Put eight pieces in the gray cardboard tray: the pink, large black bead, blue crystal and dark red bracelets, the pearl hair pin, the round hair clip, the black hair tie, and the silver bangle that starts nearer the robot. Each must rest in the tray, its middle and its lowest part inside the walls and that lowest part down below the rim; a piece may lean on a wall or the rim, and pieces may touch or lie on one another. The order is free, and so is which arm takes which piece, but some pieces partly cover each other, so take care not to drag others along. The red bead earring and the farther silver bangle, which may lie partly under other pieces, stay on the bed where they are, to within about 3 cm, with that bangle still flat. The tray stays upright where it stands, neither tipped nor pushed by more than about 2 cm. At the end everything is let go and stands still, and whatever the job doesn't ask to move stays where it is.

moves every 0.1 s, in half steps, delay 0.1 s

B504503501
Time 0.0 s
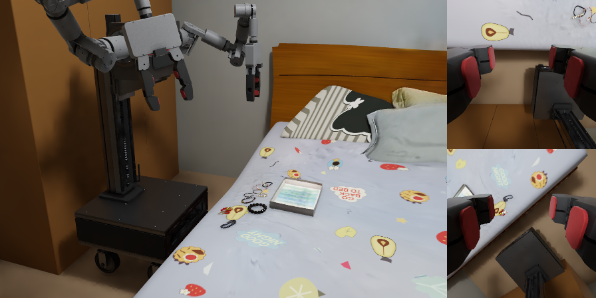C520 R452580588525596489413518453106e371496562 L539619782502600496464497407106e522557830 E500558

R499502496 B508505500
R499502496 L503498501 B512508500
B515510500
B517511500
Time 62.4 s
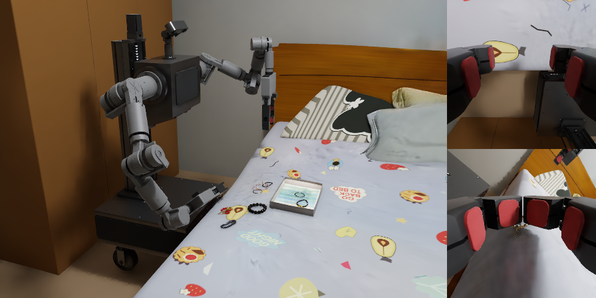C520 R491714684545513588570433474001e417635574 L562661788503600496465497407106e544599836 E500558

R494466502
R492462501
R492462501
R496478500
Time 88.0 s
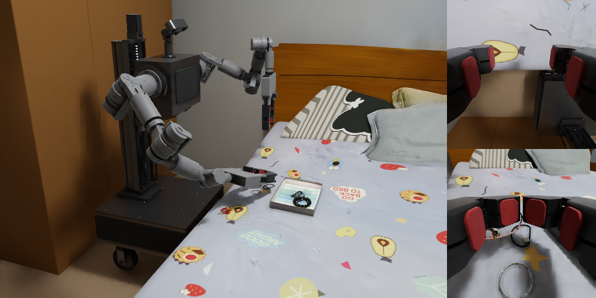C520 R554696692569525568571493430002e440623579 L562661788502600496465497406106e544599836 E500558

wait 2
R507486495499502503499 L496502489495510504500
R512472493496504506499 L492506478491520510500
R523452487495506510499 L485510465486530514500e496488525
R532438482494508513499 L481512454480536516500e495488525
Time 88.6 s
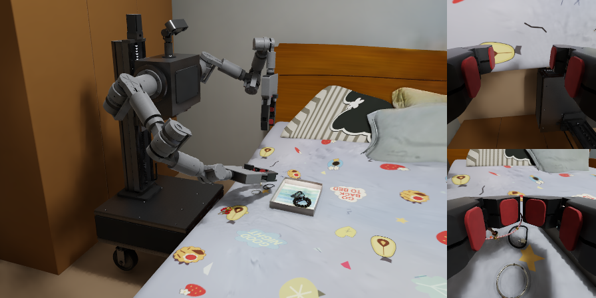C520 R556692691569529566570495429002e442617576 L560662783495599490452489413106e544599837 E500558

R557446464492510514499 L478512446474540516500
R575458455491510516499 L476512441472544517500
R589472448490510514499 L474514435466546517500
R597480447492510512499 L472514431461546515500
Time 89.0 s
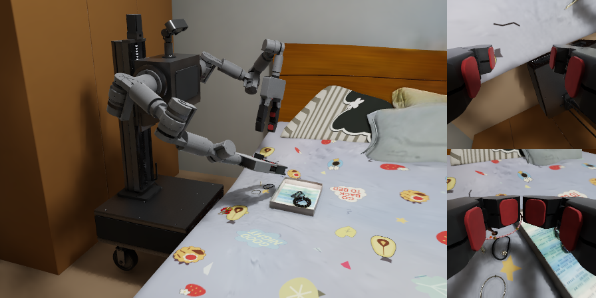C520 R569683682570541559565499424002e453598578 L556665772478594474431467436106e543601839 E500558

R597498447492508514499 L472514429455546510500
R598506448493508511499 L473514427452544509500
R581528461495504508499 L473518427449538506500
R563556470496502508499 L473518422445536501500
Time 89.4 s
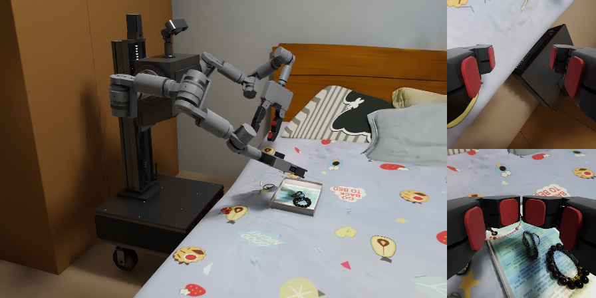C520 R589686670570549552559501419002e466584592 L550668757461580454419447477106e540610838 E500558

R534572487 L476522424444530498500
R511574500 L480522424440524495500
R501562502 L484528427443518489500
R501546502 L484532429444512487500
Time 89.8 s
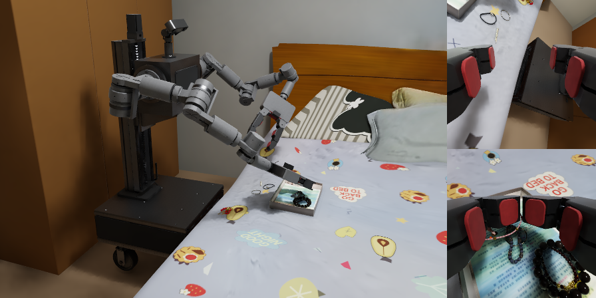C520 R594700668569551552559501420002e470592602 L546673741454558433415450516106e534623836 E500558

R500524500 L487536432447504484500
R499506503 L491540435448500481500
L493544441456494478500
L494548445459490477500
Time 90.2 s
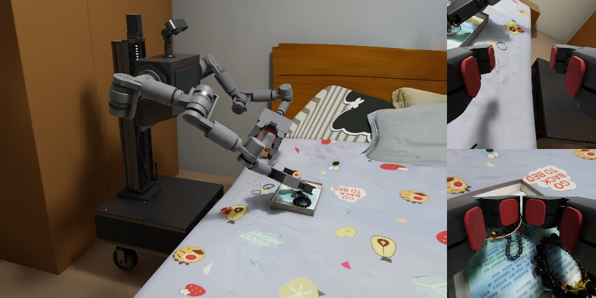C520 R595702667569551551559501419002e470596604 L545681728460536416409472531106e522637835 E500558

L498552449465486475500
L500554453469482475500
L497552458478482476500
L497552463483480477500
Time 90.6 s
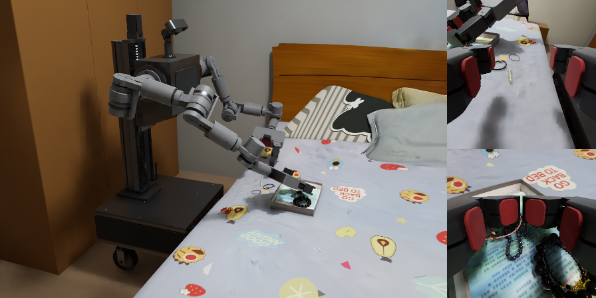C520 R595702667569551551559501419002e470596604 L544692718475522406403496525106e507649832 E500558

L499548468487482477500
L497548475490482480500
L499538481494486485500
L496532484498488488500
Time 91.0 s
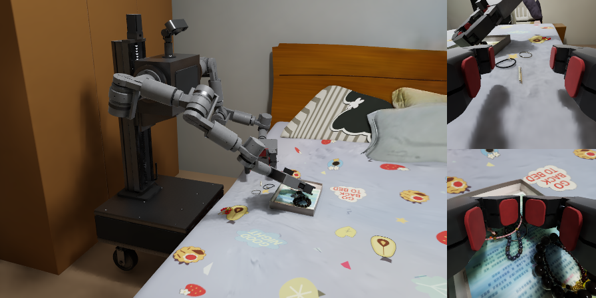C520 R595702667569551551559501419002e470596604 L544701712490517402402512513106e493656829 E500558

L499516492497494493500
L499506498
hold
hold
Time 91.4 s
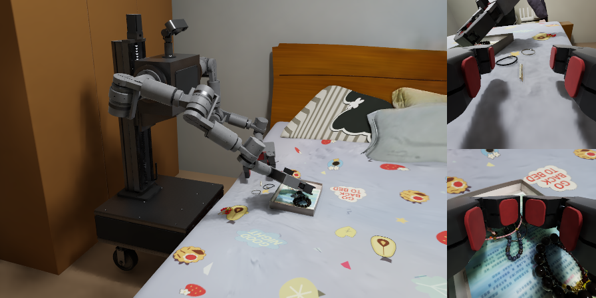C520 R595702667569551551559501419002e471596604 L544702710493516401402516509106e489658828 E500558

hold
hold
R500498500500500500540 L500504494500500500460
R500498500498500501540 L500508487498502501460
R500496500498500501540 L501512480496502501486
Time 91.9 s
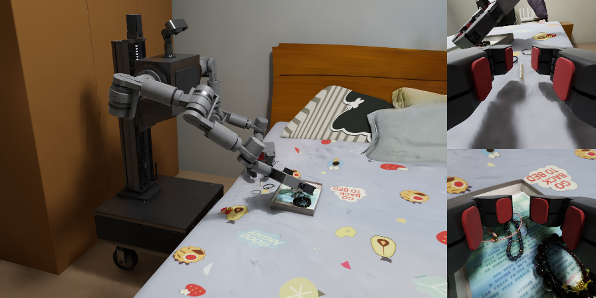C520 R595702668569551551559501420047e471596604 L545704710493516401402516509072e491657827 E500558

R502490499499500498540 L502516476496502500467
R500484500500500500540 L501520474496502500513
R499480498500502500534 L502520476494502500500
R495468493500502500527 L503516486
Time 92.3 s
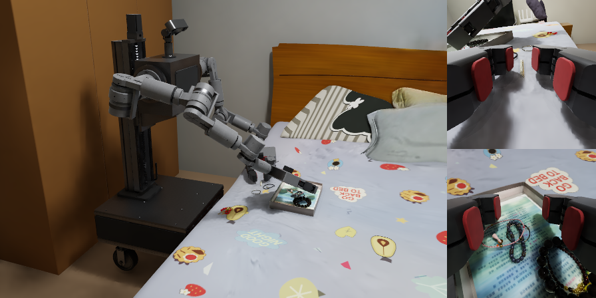C520 R595699668569551551560500420097e471592602 L545709706492513401402516510012e497655823 E500558

R490462489500500500511 L506514493498500501518
R476446470 L505512496
R462436456501500497500 L503510497500500500505
R442446434502502495500 L502510499
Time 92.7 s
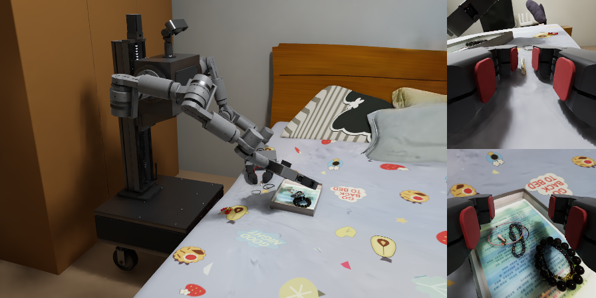C520 R589690664569551552560500420106e466585592 L546709704492510401402517510034e504653821 E500558

R423462418504504494500 L502510499
R412474404506504493500 L500508500503500501465
R405482398505504492500 L500506500503500501465
R500500500500500500500 L500500500500500500500 B500500500
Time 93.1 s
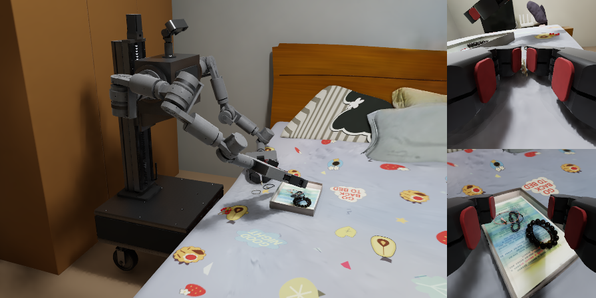C520 R572683647572545552559500419106e454581574 L546710704492510401402516510002e505652821 E500558

R500500500500500500500 L500500500500500500500
R480490497 L496508501
R485500478 L499504503 B500500505
hold
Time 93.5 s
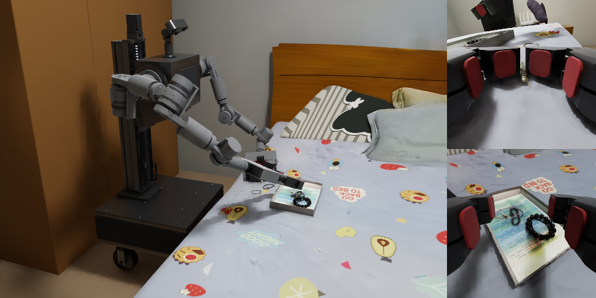C520 R572684646572545552559500419105e450582570 L546710705492511401402516509001e505652821 E500558

hold
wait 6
L497500497
L494498494503502501500
L494482496
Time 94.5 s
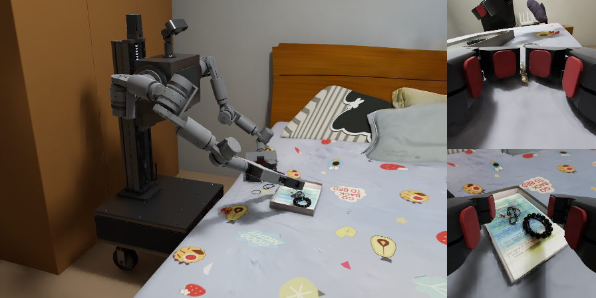C520 R572684646572545552559500419106e449582570 L546710705492511401402516510001e503653821 E500558

L497468499
L496464501
L498460501
L498476501
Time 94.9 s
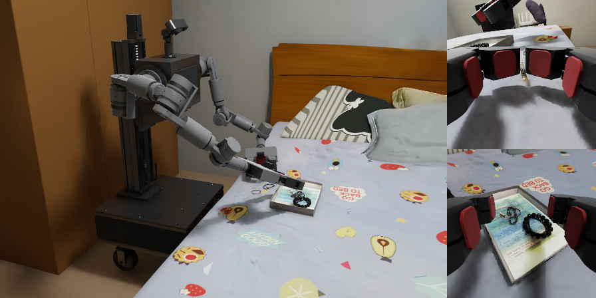C520 R572684646572545552559500419106e449582570 L546702704491512401402516511001e497655823 E500558

L498496501
hold
hold
R500498500
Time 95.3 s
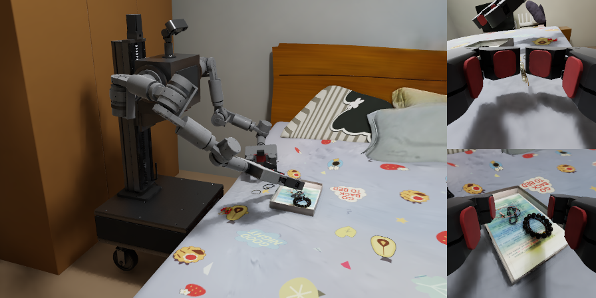C520 R572684646572545552559500419106e449582570 L545701704491512401402516511001e495656824 E500558

hold
R500494500
R500492500
R500484500
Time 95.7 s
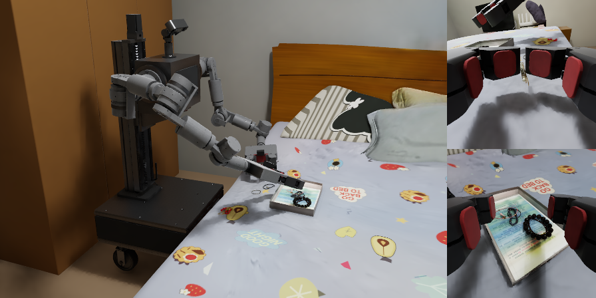C520 R572682647572545553559500419106e449581570 L545701704491512401402516511001e495656824 E500558

R500480500
R490502489
R479528478
R451526452501502497500
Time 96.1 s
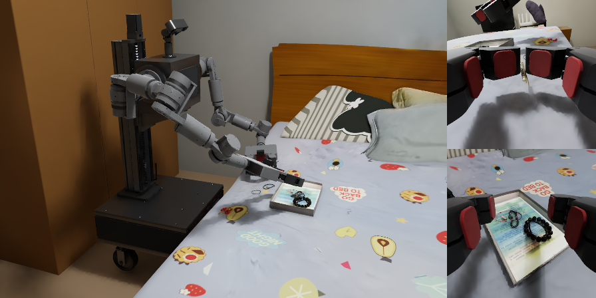C520 R569683645572545553559500420106e446580567 L545701704491512401402516511001e495656824 E500558

R428508430505502496500
R417494411505504496500
R412486409504504494500
R415488412504504494500
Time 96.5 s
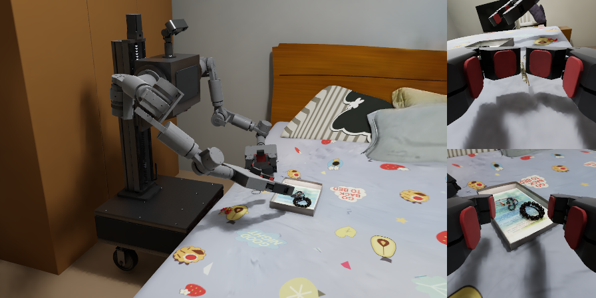C520 R554682629575540553558500418106e432583559 L545701705491512401402516510001e495656824 E500558

R419492417504504494500
R437496438
R453498453
R475500477
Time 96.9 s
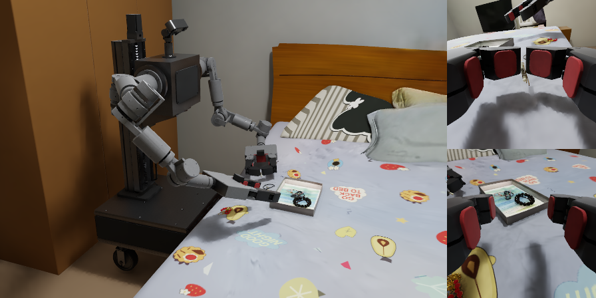C520 R540682615577538552556500417106e419582554 L545701704491512401402516511001e495656823 E500558

R493500494
hold
hold
hold
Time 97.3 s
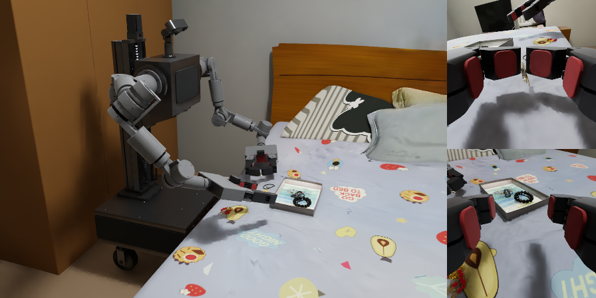C520 R538682613577538551555500417106e416582553 L545701704491512401402516511001e494656823 E500558

hold
L505486496503498501500
L511474494507496502500
L517454489511494502500
L522440485516494503500
L542442474521492505500
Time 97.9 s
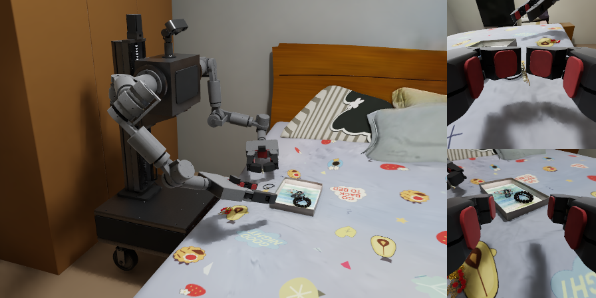C520 R538682613577538551555500417106e417582553 L548692701494520402401513509001e492657824 E500558

L560446465523490504500
L579460454522490502500
L591472445520490503500
L599486440520490503500
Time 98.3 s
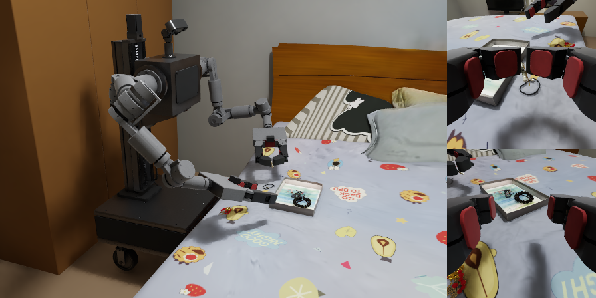C520 R538682613577538552556500417106e417582553 L563684692500535406400508503001e500654819 E500558

L601494439520492503500
L599504440518492504500
L598510441518492502500
L581534449513494501500
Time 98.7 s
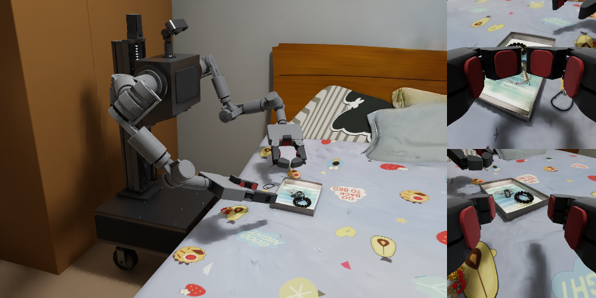C520 R538682613577538552556500417106e417582553 L584686680504548412400505498001e517644808 E500558

L568550460509496501500
L540562477
L519564487
L506552493
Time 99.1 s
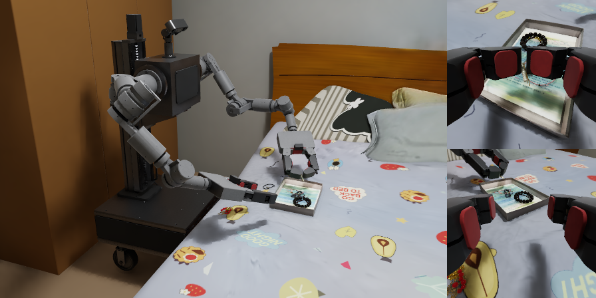C520 R538682613577538551555500417106e416582553 L593699674505551414400505497001e526635800 E500558

L505536496
L503516497
hold
hold
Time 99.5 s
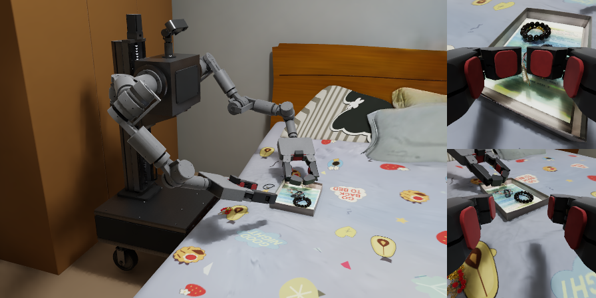C520 R538682613577538551555500417106e416582553 L594703674505551414400504497001e527633798 E500558

hold
L500498500500500500540
L500498500500500500540
L500494500500500500540
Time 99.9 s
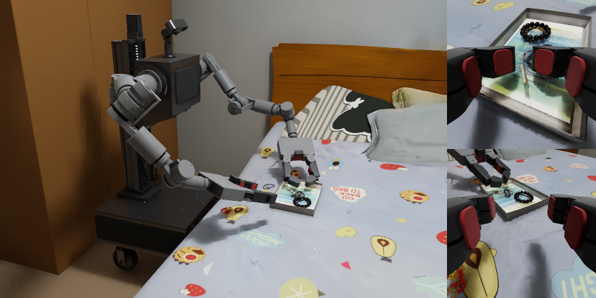C520 R538682613577538551555500417106e416582553 L593703674505551414400504497047e527633798 E500558

L500492500500500500540
L500486500500500500540
L500480500500500500534
L495466504500500500539
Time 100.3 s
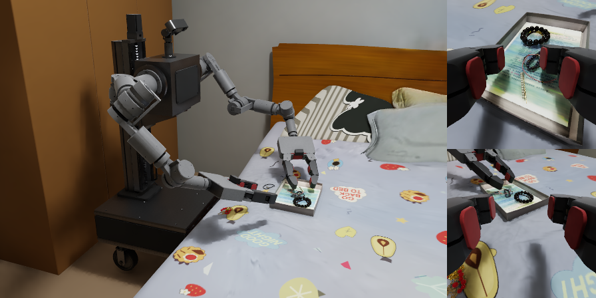C520 R538682613577538551555500417106e416582553 L593700672505550414400504497097e526634799 E500558

L488456507503500501512
L463448520496500500500
L442442532486502497500
L407472549475506496500e415582581
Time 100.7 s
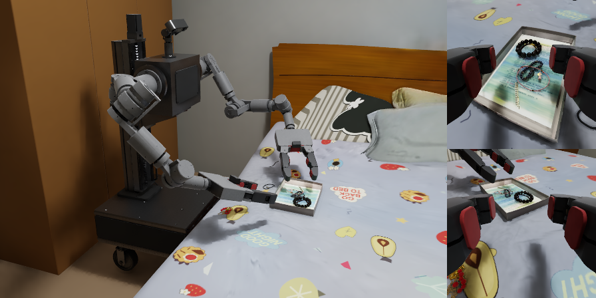C520 R538682613577538551555500417106e416582553 L586688675505546411400505498106e518642806 E500558

L389490558466508494500e393580587
L381518564464508496500
L384528560464506496500
L401542549473504497500
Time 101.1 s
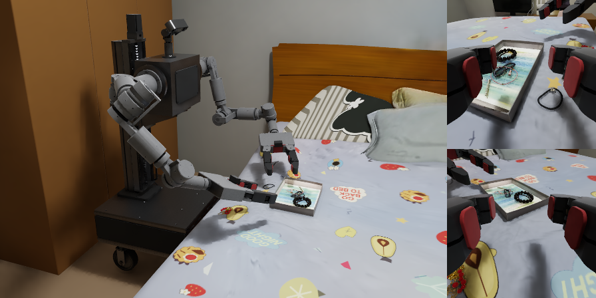C520 R538682613577538552556500417106e417582553 L563689688502523403401511501106e499655819 E500558

L417558541482502498500
L440550528489502500500
L456538520492502501500
L478518510
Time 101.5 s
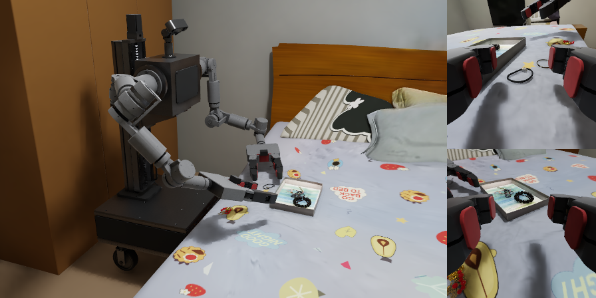C520 R538682613577538552556500417106e417582553 L550700696500514401401512502106e489658823 E500558

L494504502
hold
hold
hold
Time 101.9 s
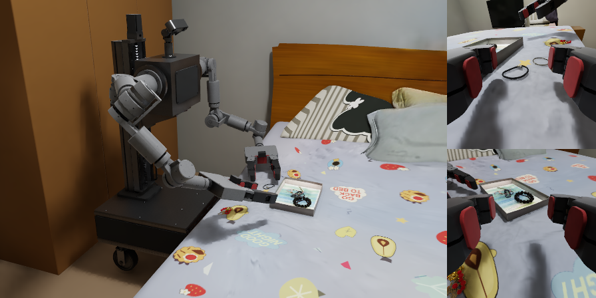C520 R538682613577538552556500417106e417582553 L550701696500514401401512501106e490658822 E500558

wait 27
L498504494500504500460
L495508487500506500460
L495512476500510500477
L494518472499512498460
L496518472499512498500
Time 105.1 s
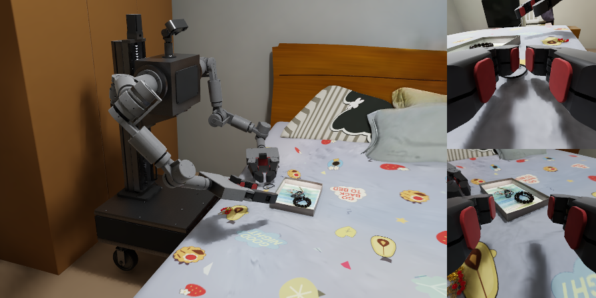C520 R539682614577538552556500417106e417582553 L549704692494514401401512507011e498655819 E500558

L494520472500512500524
L498516482500508500500
L503512490
L503514497499500498513
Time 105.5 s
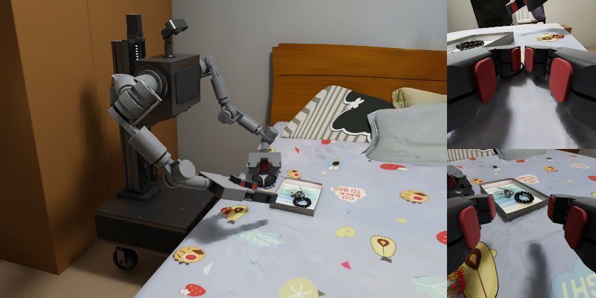C520 R539682614577538552556500417106e417582553 L547708688488513402402512514029e510649813 E500558

L502512499500500500509
L502510499
L502508499
L502506499500500500475
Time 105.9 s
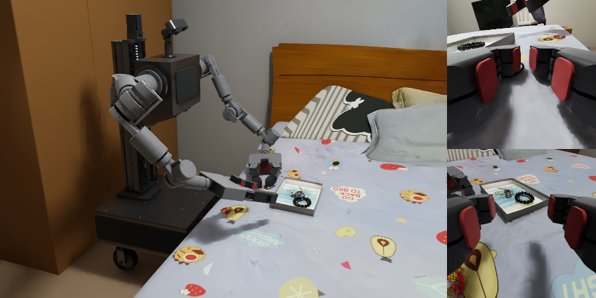C520 R539682614577538552556500417106e418582553 L548708688489512401402513513027e515645811 E500558

L500506500500500500473
L499506503
hold
Le492506503
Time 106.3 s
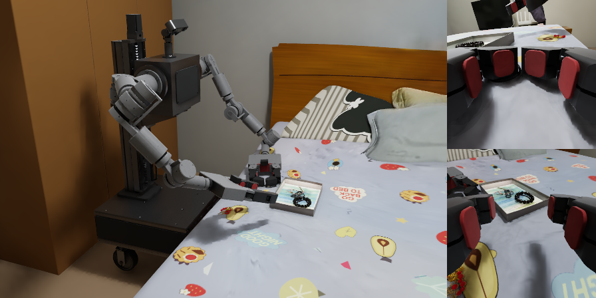C520 R539682614577538552556500417106e418582553 L548708687488512401402513513001e517644810 E500558

Le491508503
Le492506503
L498498501
L500488500
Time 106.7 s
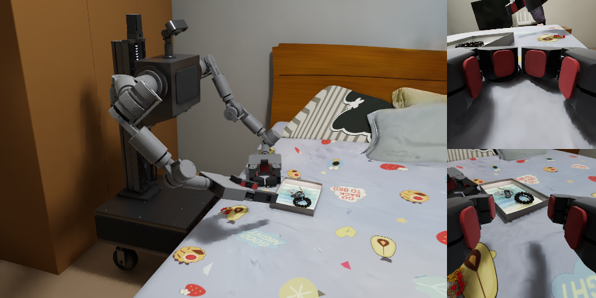C520 R539682614577537552556500417106e417582553 L548708687488512401402513513001e514646811 E500558

L500476500
L498466501e439536525
L496462501
L496460501
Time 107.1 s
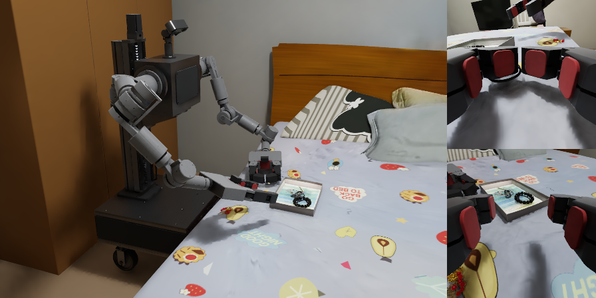C520 R539682614577537552556500417106e417582553 L548702687488512401402512513001e506652814 E500558

L498476501
L498494501
hold
hold
